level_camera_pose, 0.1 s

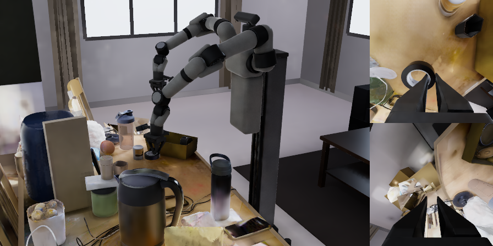R -141 633 2169, 0 100 -1, -36 -1 -93, 21. L -128 753 1689, -5 100 5, 63 -1 78, 16. Camera 845, 0 34 94, 100 0 0
R465658792500600499464499407021 L468688672495600505563499578016

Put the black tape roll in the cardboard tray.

L470684680494600506563499577000
